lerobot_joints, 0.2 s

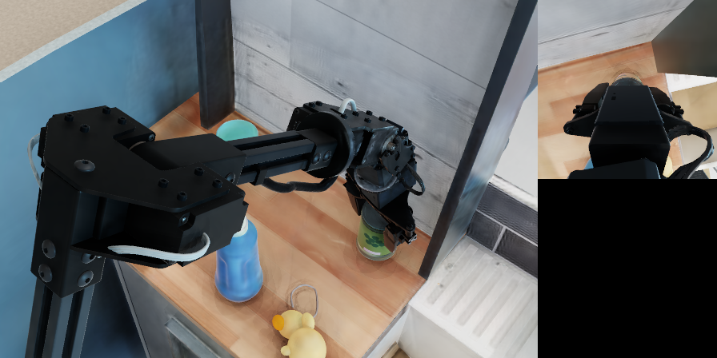R joints -1 27 5 -1 42 16, 405 -12 61, 21 -6 -98, -28 -96 0, 43. Camera 30 -177 610, 49 41 -77, 64 -77 0
{"j1.pos": -0.6, "j2.pos": 26.6, "j3.pos": 5.3, "j4.pos": -1.2, "j5.pos": 41.9, "j6.pos": 16.1, "grip.pos": 84}

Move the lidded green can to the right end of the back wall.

{"j1.pos": -1.5, "j2.pos": 28.1, "j3.pos": 5.7, "j4.pos": -0.8, "j5.pos": 40.6, "j6.pos": 16.0, "grip.pos": 58}
